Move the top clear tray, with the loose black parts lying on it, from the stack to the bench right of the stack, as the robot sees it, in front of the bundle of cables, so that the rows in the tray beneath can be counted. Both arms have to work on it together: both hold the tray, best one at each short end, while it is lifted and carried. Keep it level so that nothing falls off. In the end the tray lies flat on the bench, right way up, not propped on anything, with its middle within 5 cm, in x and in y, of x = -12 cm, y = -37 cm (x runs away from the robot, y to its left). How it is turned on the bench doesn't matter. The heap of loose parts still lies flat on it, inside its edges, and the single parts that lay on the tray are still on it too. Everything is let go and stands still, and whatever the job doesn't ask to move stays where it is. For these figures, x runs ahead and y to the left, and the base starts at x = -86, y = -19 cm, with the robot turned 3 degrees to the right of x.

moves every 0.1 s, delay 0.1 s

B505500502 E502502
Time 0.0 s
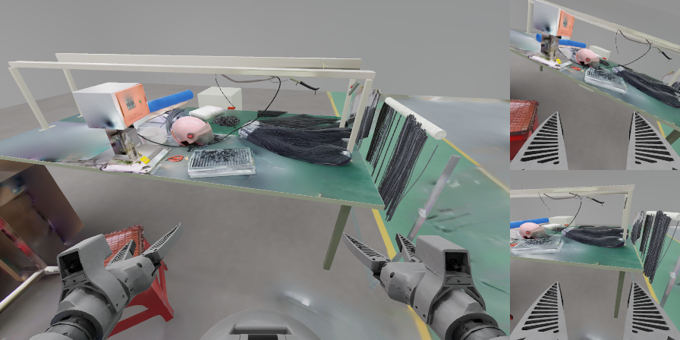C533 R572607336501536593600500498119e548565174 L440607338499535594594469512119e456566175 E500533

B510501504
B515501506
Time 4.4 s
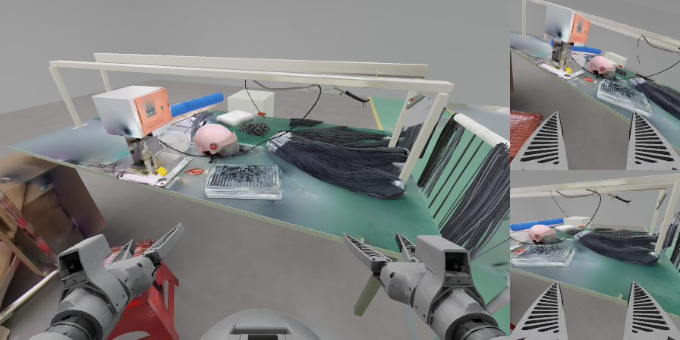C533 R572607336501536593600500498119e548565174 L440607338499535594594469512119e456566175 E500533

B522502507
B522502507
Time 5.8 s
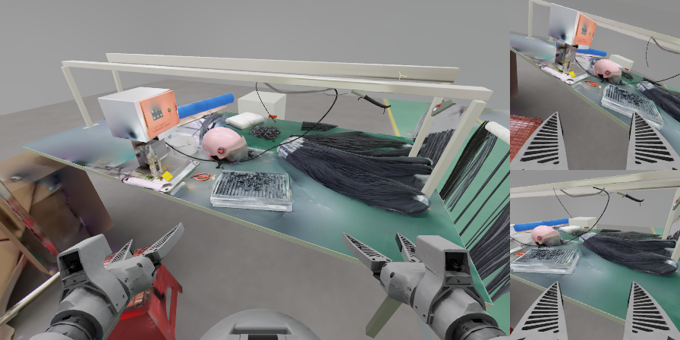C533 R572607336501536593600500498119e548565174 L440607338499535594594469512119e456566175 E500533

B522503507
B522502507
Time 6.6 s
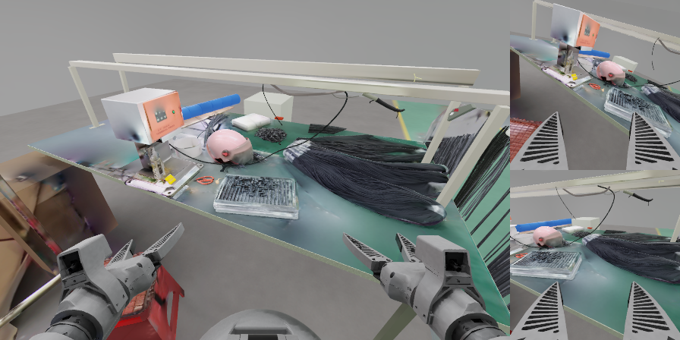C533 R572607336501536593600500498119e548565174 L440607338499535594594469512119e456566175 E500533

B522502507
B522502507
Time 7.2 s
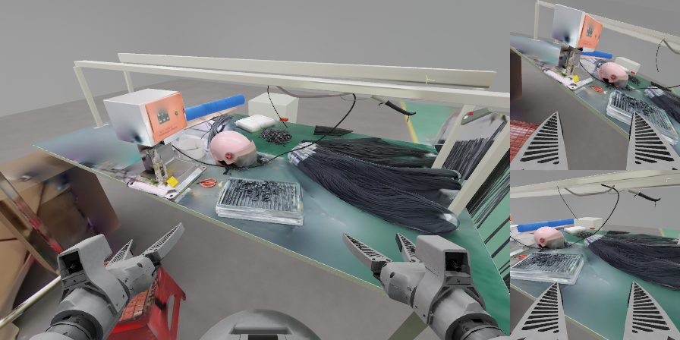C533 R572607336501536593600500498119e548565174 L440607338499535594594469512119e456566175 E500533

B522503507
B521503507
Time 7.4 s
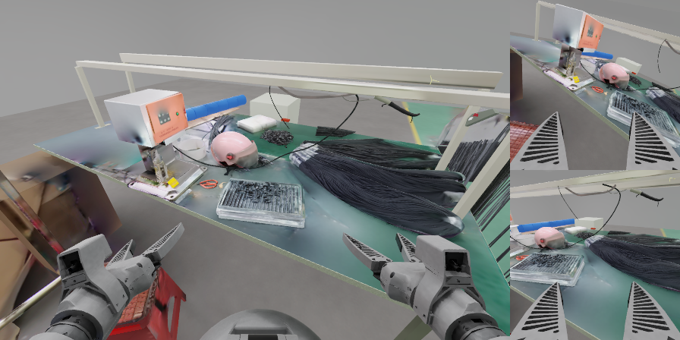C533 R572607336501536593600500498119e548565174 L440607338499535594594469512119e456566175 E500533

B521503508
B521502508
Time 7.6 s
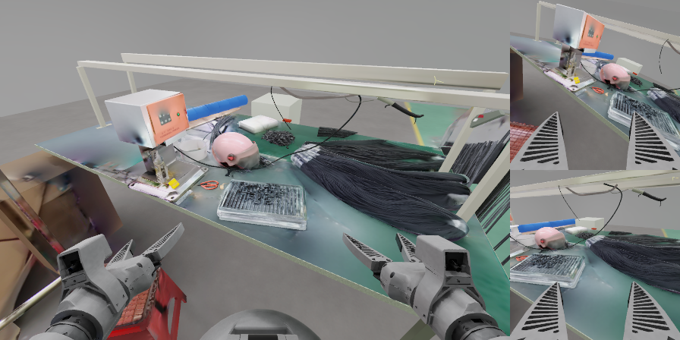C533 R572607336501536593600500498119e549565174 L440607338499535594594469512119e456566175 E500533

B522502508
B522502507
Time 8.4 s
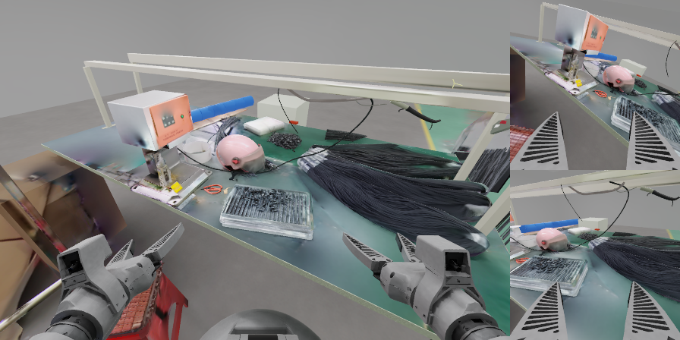C533 R572607336501536593600500498119e548565174 L440607338499535594594469512119e456566175 E500533

B522502507
B521502507
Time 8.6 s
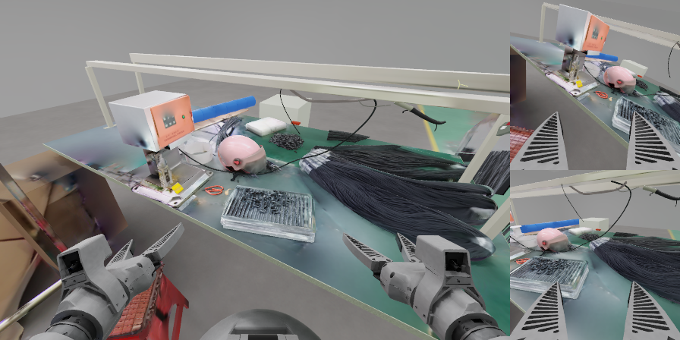C533 R572607336501536593600500498119e548565174 L440607338499535594594469512119e456566175 E500533

B521502507
B521502507
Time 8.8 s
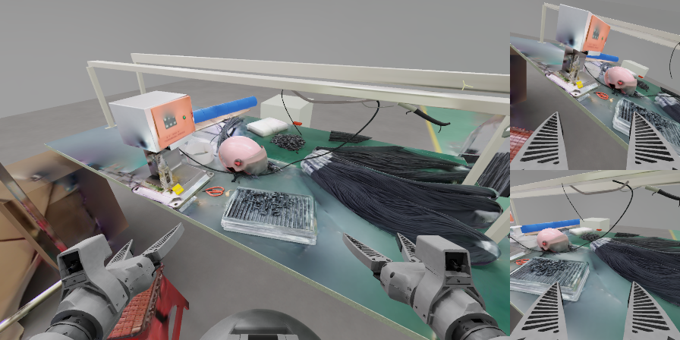C533 R572607336501536593600500498119e548565174 L440607338499535594594469512119e456566175 E500533

B522502508
B522502508
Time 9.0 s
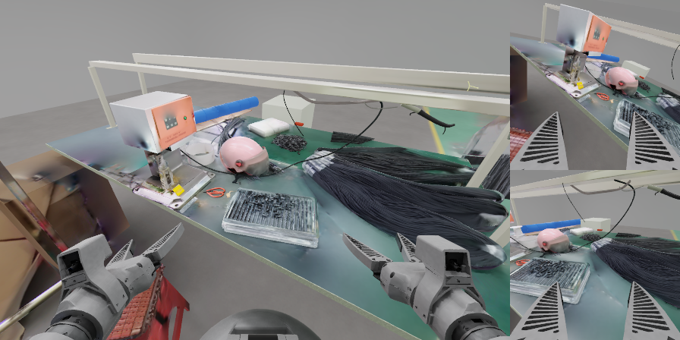C533 R572607336501536593600500498119e549565174 L440607338499535594594469512119e456566175 E500533

B522503508
B522503507
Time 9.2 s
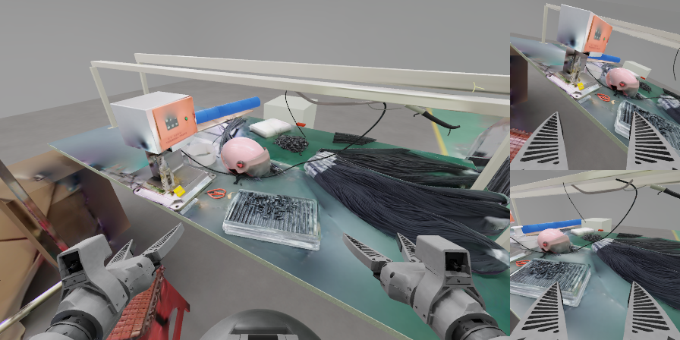C533 R572607336501536593600500498119e548565174 L440607338499535594594469512119e456566175 E500533

B522503507
B522502507
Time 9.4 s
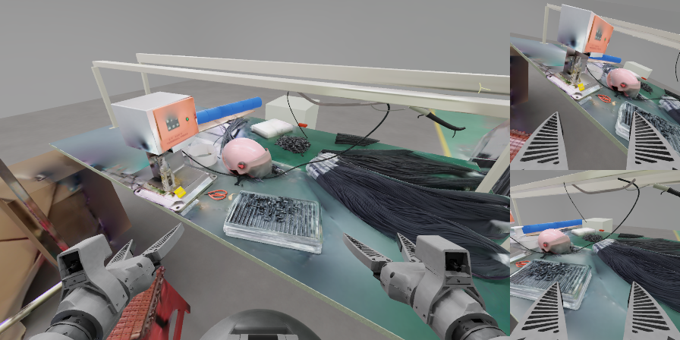C533 R572607336501536593600500498119e549565174 L440607338499535594594469512119e456566175 E500533

B522502508
B522502508
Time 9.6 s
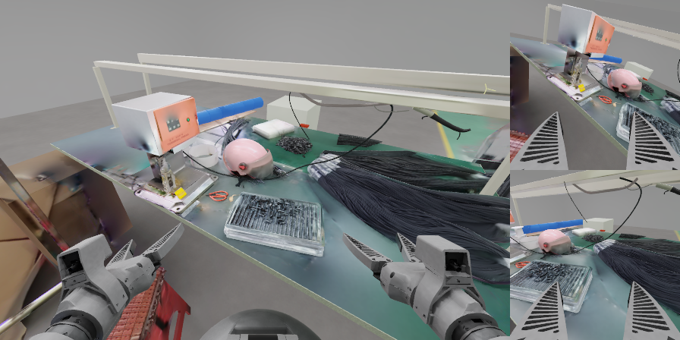C533 R572607336501536593600500498119e549565174 L440607338499535594594469512119e456566175 E500533

B522502508
B522502507
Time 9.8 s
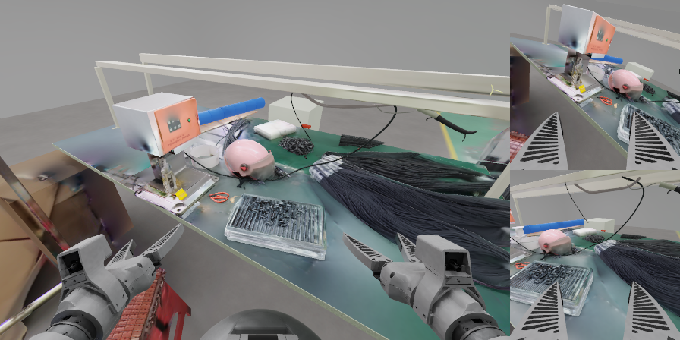C533 R572607336501536593600500498119e548565174 L440607338499535594594469512119e456566175 E500533

B521502507
B521502507
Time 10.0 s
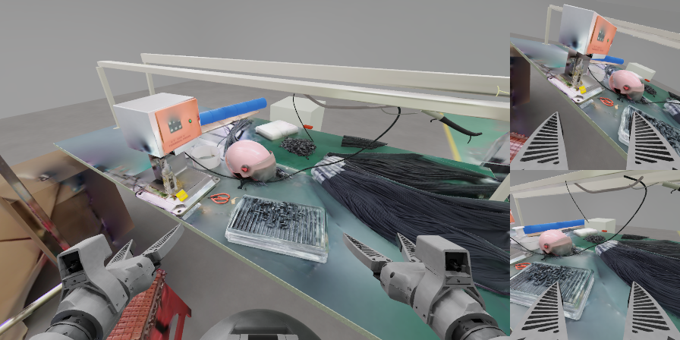C533 R572607336501536593600500498119e549565174 L440607338499535594594469512119e456566175 E500533

B521502508
B522502508
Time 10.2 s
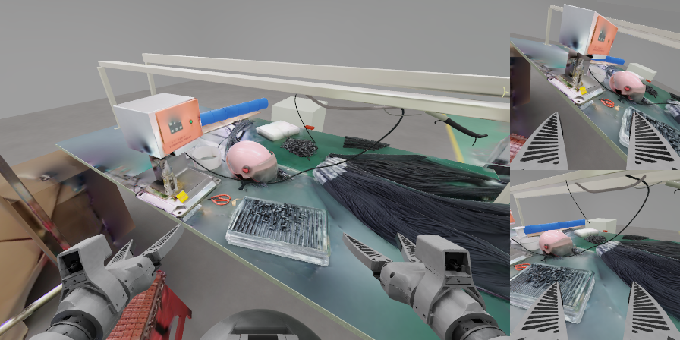C533 R572607336501536593600500498119e549565174 L440607338499535594594469512119e456566175 E500533

B522502508
B522502507
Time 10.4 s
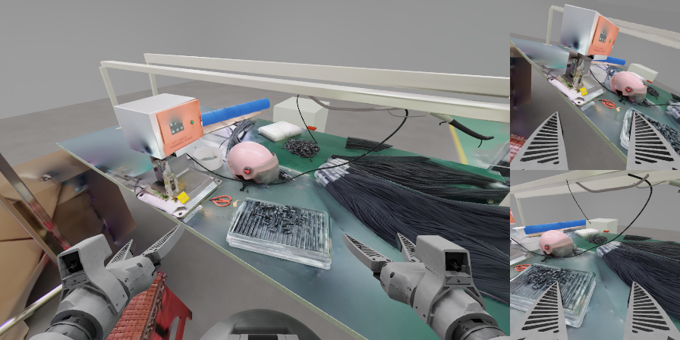C533 R572607336501536593600500498119e548565174 L440607338499535594594469512119e456566175 E500533

B517502505
B512502503
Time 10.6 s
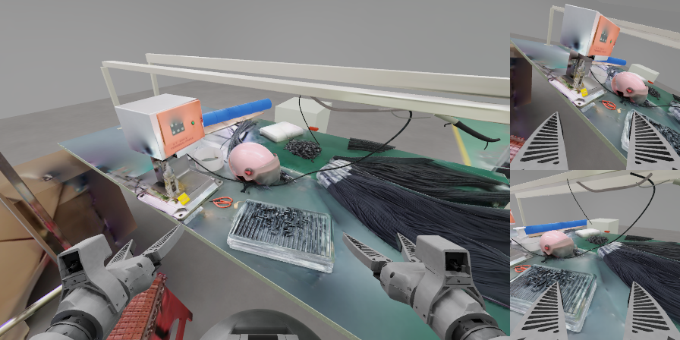C533 R572607336501536593600500498119e548565174 L440607338499535594594469512119e456566175 E500533

B507501502
hold
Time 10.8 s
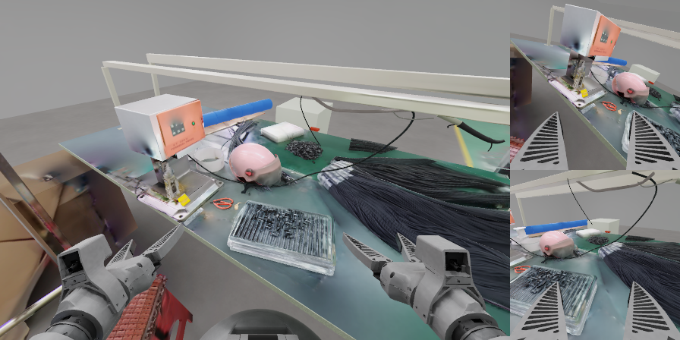C533 R572607336501536593600500498119e549565174 L440607338499535594594469512119e456566175 E500533

hold
hold
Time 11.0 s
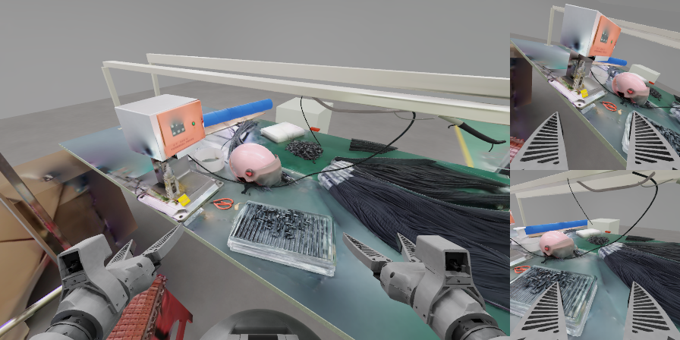C533 R572607336501536593600500498119e548565174 L440607338499535594594469512119e456566175 E500533

hold
R502502505498500501460 L502502506497502500460
R504504510495500501460 L505504512495503501460
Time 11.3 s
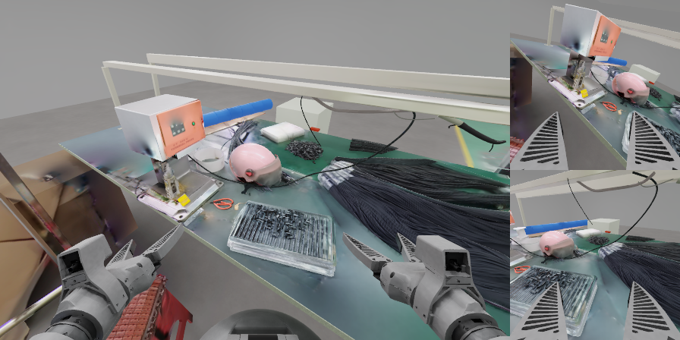C533 R572608336501538593600501498099e549567175 L440608338500537593595470512099e455568176 E500533

R507504526491501503460 L514503529491506502460e467569551
R508504538488502505460 L519506542487509502460e465601602
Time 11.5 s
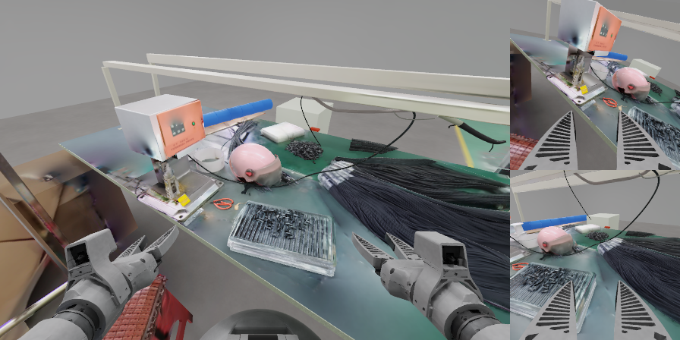C533 R574611339501544590600502497066e550577183 L441611342502543590595471512066e451578183 E500533

R508501548486502505460e526603633 L526503552488511504460e446592621
R506496538491501503481e538572607 L520496541491508503481e436561603
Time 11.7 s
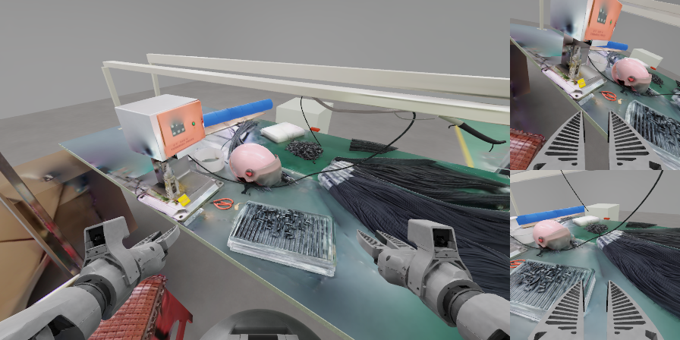C533 R575613345501551586600507495026e554592198 L446613348506550586595470510026e445591197 E500533

R508495540493499501500e575546600 L518497543489510506500e415538618
R507496529492499500500e580523583 L510497532491508506500e424519590
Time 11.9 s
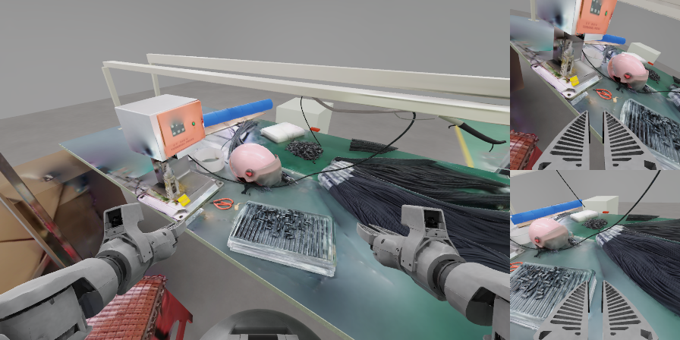C533 R575612349500553585600508495023e560600209 L449613352509552585595470509023e439597207 E500533

R511500536487500501500e626493580 L513499540487510507500e334444594
R515502546483501502500e690431577 L516501549484511508500e288341635
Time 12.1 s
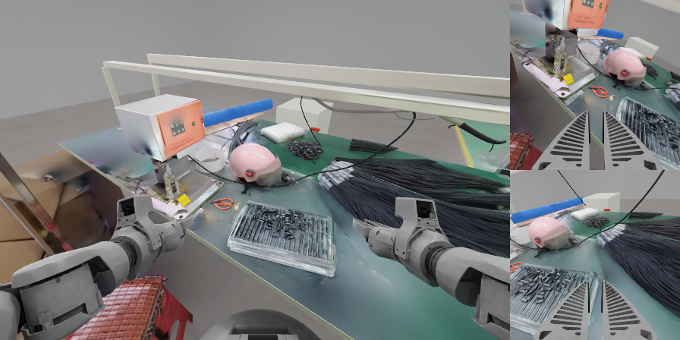C533 R573613353498555584599510496022e570603218 L453612357512554583595471505023e428599217 E500533

R522505554477503503500e703385592 L521515552477511508500e315307661
R531516557470507503500e680363609 L516534555468509510500e362304680
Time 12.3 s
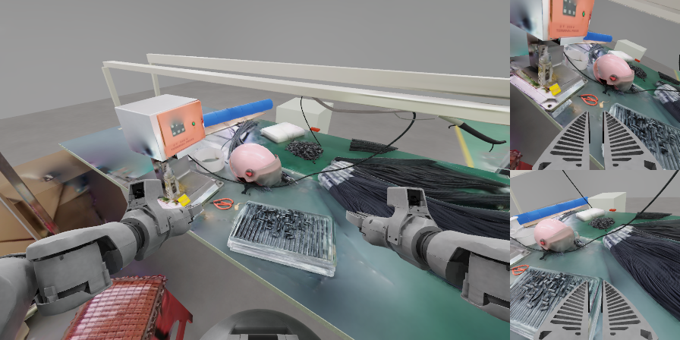C533 R570610360493555583599512501022e586601225 L462605363521551584595470494023e409593228 E500533

R541524560464511503500e645349626 L498548560462505515500e408306689
R555525566461515500500e598369638 L463554570460498521500e451316679
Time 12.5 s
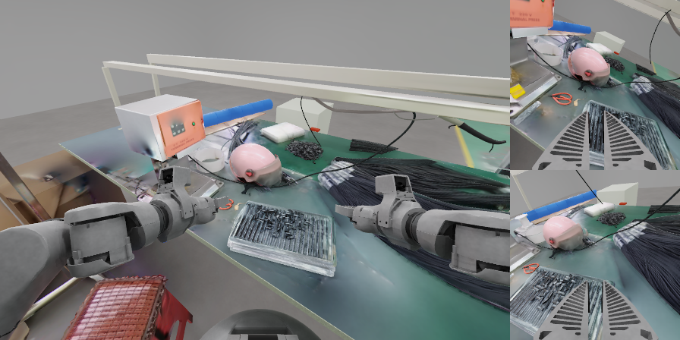C533 R560613366481563575598520508022e609589239 L488605366541555572591465475023e392579252 E500533

R573520570461519497500e562378637 L436552583460493525500e487329663
R587509575463522496500e533388628 L425545594461491527500e516344650
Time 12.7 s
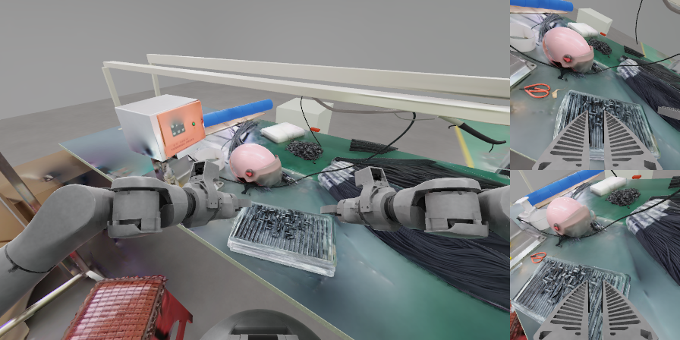C533 R555621371478575563597522508022e619579255 L497612368545565561590467470023e389568272 E500533

R587503570465523497500e515396615 L425537596461493527500e540360639
R582500565464523499500e500402609 L434527595461496526500e565370633
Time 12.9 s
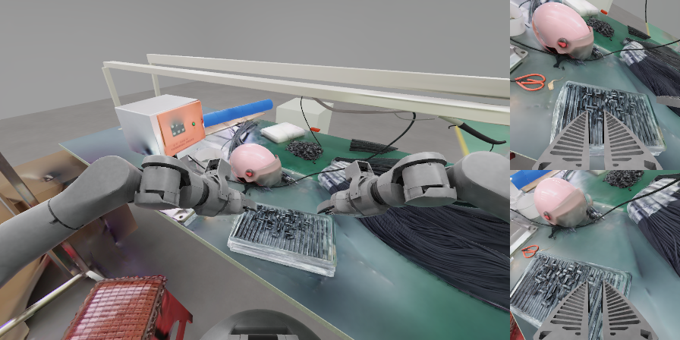C533 R556625375479581555597522505022e621573265 L498619372542574553591469472023e390560285 E500533

R574500552464522500500e490409599 L445518578463501524500e583381620
R563501540464520501500e481417592 L460508561466506521500e603391606
